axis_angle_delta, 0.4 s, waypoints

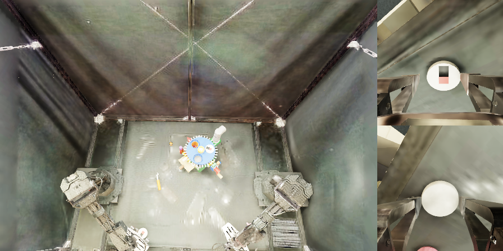R -249 -232 15, 0 0 -100, 81 59 -1, 49. L -246 230 23, 13 -11 -99, 56 83 -2, 57. Camera -223 0 1250, 44 0 -90, 2 -100 1

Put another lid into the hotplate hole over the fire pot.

right position: 0.0 0.0 0.0; rotation: 0.07 0.03 -1.00 0.6; gripper: 0.6
left position: 0.7 0.2 -0.5; rotation: 0.66 -0.69 0.28 1.5
